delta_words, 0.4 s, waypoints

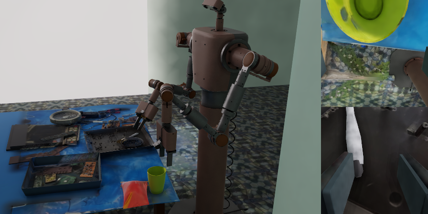R -139 839 1940, -48 77 -42, -66 0 75, 35. L 23 737 1362, -2 100 3, -35 -3 94, 78. Camera 888, 0 34 94, 100 0 0

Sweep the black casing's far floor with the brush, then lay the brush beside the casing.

R left 13 up 11 near 30 tipaway 9 ccw 6 tipright 9 close 2 L left 1 down 1 away 2 tipaway 0
